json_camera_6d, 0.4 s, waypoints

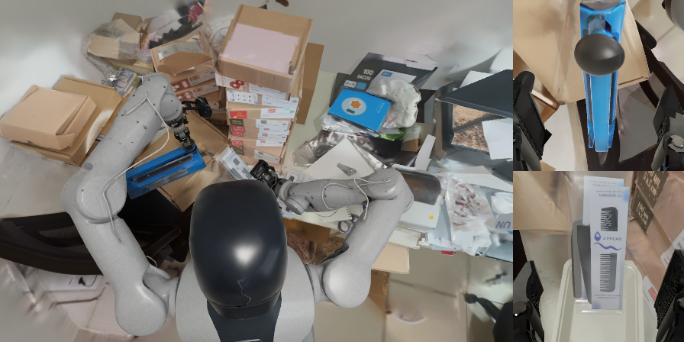R -18 1 1172, -73 -41 55, 61 -74 27, 94. L -251 -121 1003, 4 33 94, 45 84 -31, 86. Camera 1273, -1 -35 -94
{"right": {"position": [-0.018, 0.001, 1.172], "rotation": [-0.297, -0.531, -0.794, 0.612, -0.744, 0.269], "gripper": 0.094}, "left": {"position": [-0.251, -0.121, 1.003], "rotation": [0.895, -0.431, 0.118, 0.445, 0.838, -0.315], "gripper": 0.086}}

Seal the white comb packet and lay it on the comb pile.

{"right": {"position": [-0.031, 0.013, 1.232], "rotation": [-0.202, -0.490, -0.848, 0.626, -0.731, 0.273], "gripper": 0.094}, "left": {"position": [-0.250, -0.121, 1.003], "rotation": [0.895, -0.430, 0.117, 0.444, 0.839, -0.316], "gripper": 0.085}}
